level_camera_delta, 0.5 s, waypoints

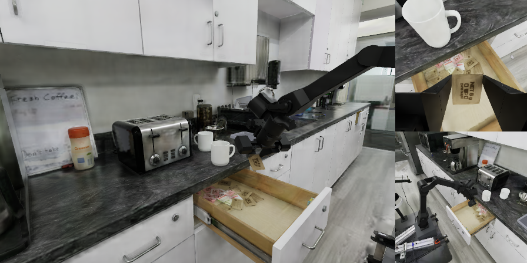R 200 251 655, -19 80 57, 97 6 24, 46. Camera 325, -1 23 97, 100 3 0

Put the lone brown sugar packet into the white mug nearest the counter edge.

R442408539547457514494
